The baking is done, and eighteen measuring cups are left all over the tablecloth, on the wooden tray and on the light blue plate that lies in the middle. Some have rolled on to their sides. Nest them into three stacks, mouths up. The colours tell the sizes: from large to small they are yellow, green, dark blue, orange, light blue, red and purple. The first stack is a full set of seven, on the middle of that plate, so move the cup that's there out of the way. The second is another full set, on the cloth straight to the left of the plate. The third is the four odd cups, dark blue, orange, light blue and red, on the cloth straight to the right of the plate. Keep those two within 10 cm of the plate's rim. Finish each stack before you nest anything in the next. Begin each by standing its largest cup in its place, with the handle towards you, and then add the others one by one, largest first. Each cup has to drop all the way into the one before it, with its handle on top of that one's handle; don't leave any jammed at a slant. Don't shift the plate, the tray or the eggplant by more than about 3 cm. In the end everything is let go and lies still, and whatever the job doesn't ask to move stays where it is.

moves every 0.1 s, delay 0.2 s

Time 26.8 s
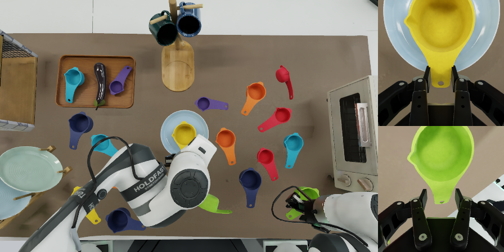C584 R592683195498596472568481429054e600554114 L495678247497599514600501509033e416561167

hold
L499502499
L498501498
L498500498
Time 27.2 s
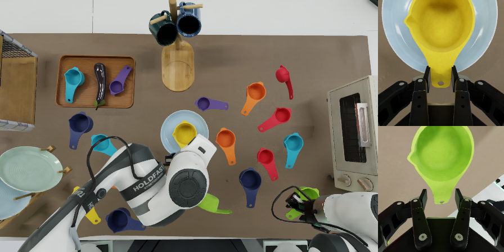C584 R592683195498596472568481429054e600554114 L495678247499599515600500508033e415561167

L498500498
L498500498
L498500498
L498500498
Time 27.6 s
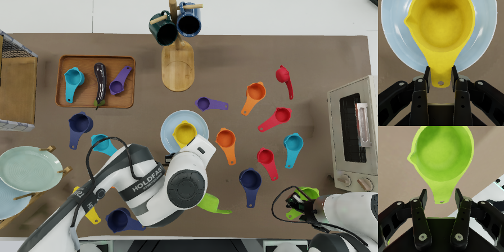C584 R592682195498596472568481429054e600554114 L495678247499599515600500507033e415561167

L499500498
L499500498
L499500498
R500499499500500500460 L499500498500499501521
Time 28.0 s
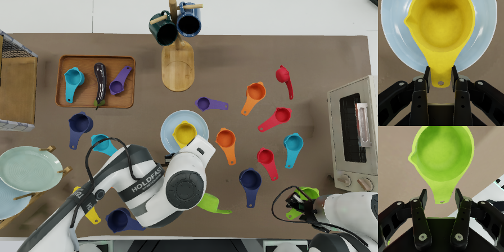C584 R592682195498596472568481429054e600554114 L495679247500599515600499507033e415561167

R500499499500500500460 L499499498500499501521
R500498499500500500460 L499491498500499501521
R500498499500500500464 L499481498500499501513
R500485499500500500466 L499472497500496500500
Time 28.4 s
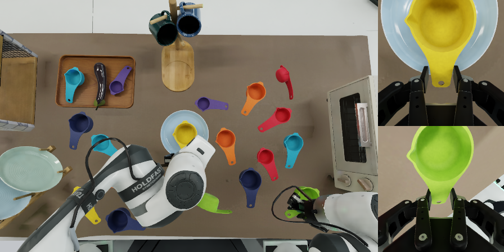C584 R592682196498596472568481429034e600554114 L495679247499599515600500507053e415560166

R500472499500499500466 L497466494500493500500
R492462503500496500466 L494469487500489500500
R484457507501493500490 L491474480499486499500
R474462512501490500490 L488482474499484499500
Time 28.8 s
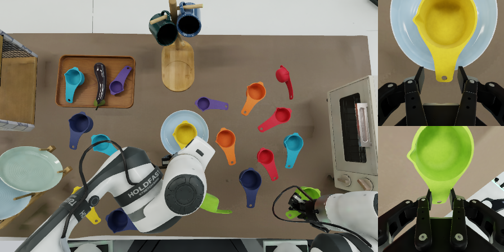C584 R591679196498596471568480430034e600554113 L493674246498599516600501509054e414559164

R466470514500489500490 L486487471499484499500
R461478516499488499490 L484490470499483499500
R460484518498489499490 L484491469499483498500
R459489520497489499490 L485491468499483498500
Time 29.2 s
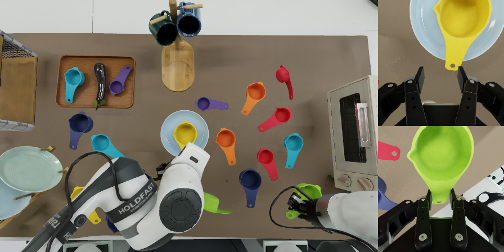C584 R584668200500596473574482436034e600555110 L489670241495599516598501522054e411556157

R459493522496489499490 L485491468500483498500
R458495523496489499490 L485491468500483498500
R458496524496490499490 L486492468500483499500
R457497524496490499490 L486492468500483499500
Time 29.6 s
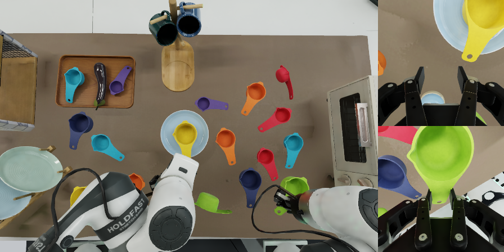C584 R572664206503597475582483445034e600553116 L483669233493599515593501536054e407554150

R457497524496490499490 L487492468499483498500
R457497524496489499490 L487492468499483498500
R457497524496489499490 L487492468500483498500
R458498525497489498490 L487492468500483498500
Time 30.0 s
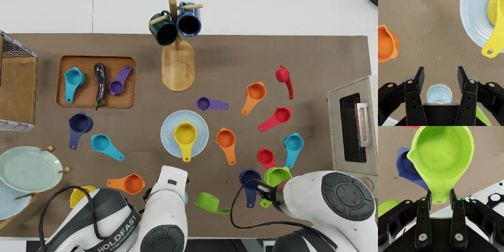C584 R559662212506597475587483454034e597551127 L478669225491599514587501549054e404553143

R459498525497489498490 L487492468500483498500
R460499526497489497490 L487491467500483498500
R462499527498488497490 L488491468500483498500
R463500529498488496490 L488491468500484498500
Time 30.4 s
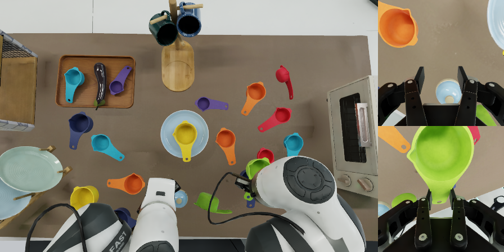C584 R544660219507597475592484465034e593551139 L472670216488599512577501563054e400552135

R464501529498487496490 L489491467500484498500
R464501530499487496490 L489491467500484498500
R464501530499487496490 L489492467500484498500
R463502531499488495490 L489492468501484498500
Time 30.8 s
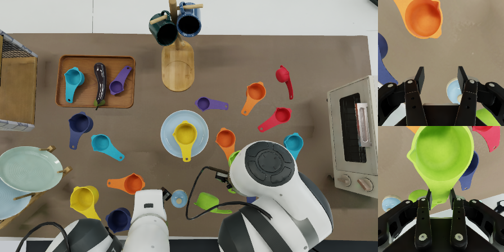C584 R531659226509596475596485476034e588552150 L466670208486599510567502574054e397552128

R463502531499488495490 L489492468501484497500
R462503532499488495490 L489492467501484497500
R462504532500488496490 L489492467500484497500
R462506532500488496490 L489492467501484498500
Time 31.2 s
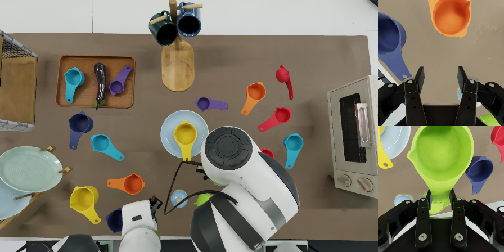C584 R519658232512596476598484487034e583556161 L461670201485598508555502583054e393553120

R463507532500488496490 L490492467501484498500
R475506526500491496490 L496492475501488497500
R477508525500492496490 L498493476501489497500
R480508523501493496490 L499493478500490497500
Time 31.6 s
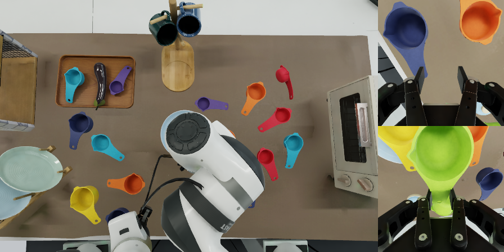C584 R508659238514596477599484497034e578560170 L456671194483598507544502590054e389555113

R481508522501493496490 L500494477500490497500
R486507518501494495490 L502494481500492497500
R489509517501495495490 L504495483500493497500
R493511515501495496490 L505495484500494497500
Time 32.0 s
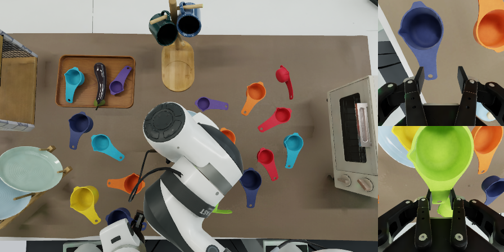C584 R500660242516596477599485504034e573566177 L452671189483598505535501594054e386557108

R494512515502495496490 L506496485500494497500
R496512513502496496490 L507496485500495497500
R497511512502496496490 L507495486500495497500
R497511512502496496490 L507495486500495497500
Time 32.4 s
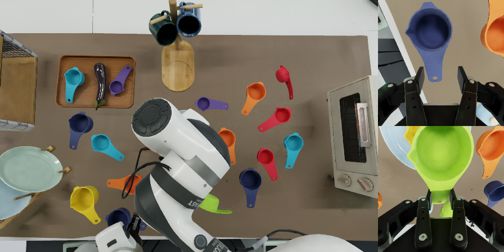C584 R497662244517596478599484507034e570569180 L451672188483598505531501595054e385558106

R497510512502496496490 L508495487500496497500
R498510512502496496490 L508494487500496497500
R500508511502497496490 L509493489500497497500
R502507510502498496490 L510492490500498497500
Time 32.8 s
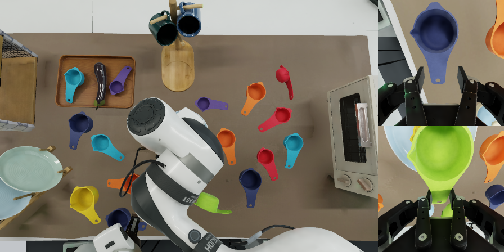C584 R495664245517596478598485510034e569571182 L449673186482598504528501596054e384558105

R503505509502499496490 L511492491500498497500
R504504508502499496490 L511492491500498497500
R505504508502499495490 L512492491500498497500
R505504507502499495490 L510492492
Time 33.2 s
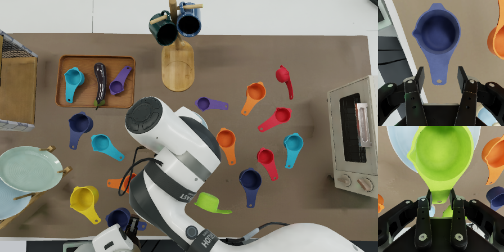C584 R494665246517596478598485511034e568572183 L449674186483598504527501596054e384559104

R503504506501499496490 L507493495
R501504504 L504495498
R500502503 L502497500
L502499501
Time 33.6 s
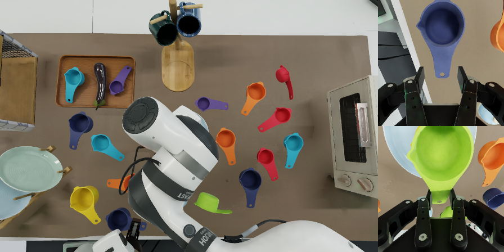C584 R495665248521596480597481512034e567573183 L451672183485599504526500597054e382559103

hold
R501498499
R501499499
hold
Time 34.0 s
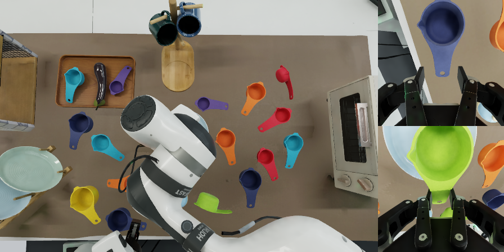C584 R495666248521595479597481512034e566574184 L452671183485599505525499597054e382560103

hold
L501502501
L500502501
L500502501
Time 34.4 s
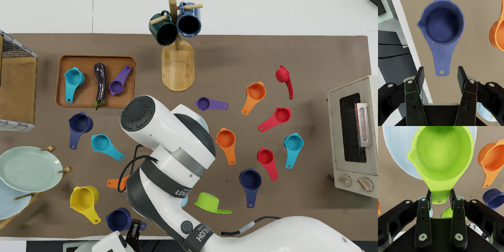C584 R495666248521595480597481512034e566574184 L452671183485599505526499597054e382560103

L500502501
hold
hold
hold
hold
